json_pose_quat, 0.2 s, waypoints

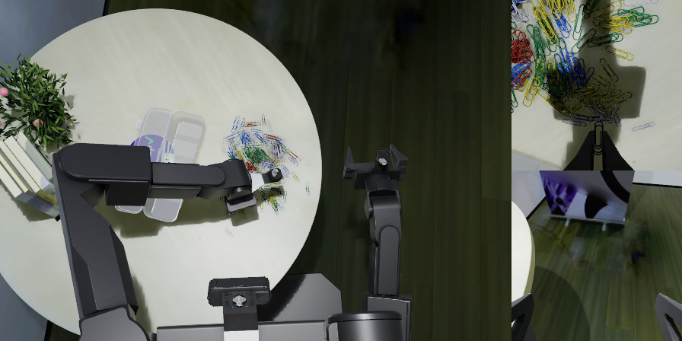R 439 -314 94, 92 2 -39, 2 -100 1, 100. L 342 11 74, -3 0 -100, -97 -26 3, 6. Camera 66 -24 1409, 25 -1 -97, -4 -100 0
{"right": {"position": [0.439, -0.314, 0.094], "rotation": [0.003, -0.833, -0.011, -0.553], "gripper": 0.100}, "left": {"position": [0.342, 0.011, 0.074], "rotation": [0.012, 0.793, -0.609, -0.013], "gripper": 0.006}}

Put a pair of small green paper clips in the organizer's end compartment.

{"right": {"gripper": 0.099}, "left": {"position": [0.340, 0.047, 0.083], "rotation": [0.004, 0.743, -0.670, -0.003], "gripper": 0.002}}
